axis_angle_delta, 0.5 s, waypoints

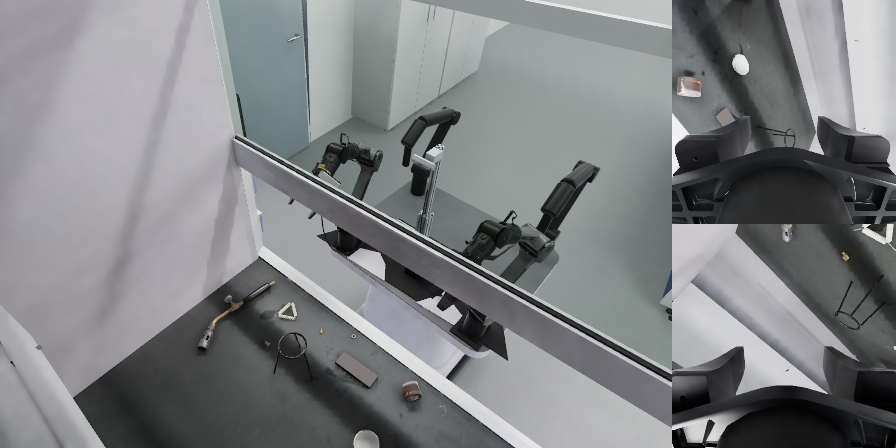R 279 -245 329, 90 16 -41, -40 68 -62, 70. L 277 250 324, 88 -9 -47, 43 -30 85, 70. Camera 889 480 1155, -53 -50 -69, -69 73 0

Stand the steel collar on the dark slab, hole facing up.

right position: 5.4 -3.1 -15.5; rotation: 0.55 0.60 -0.58 48.4; gripper: 7.0
left position: 6.3 1.8 -16.9; rotation: 0.60 0.80 0.05 37.7; gripper: 7.0
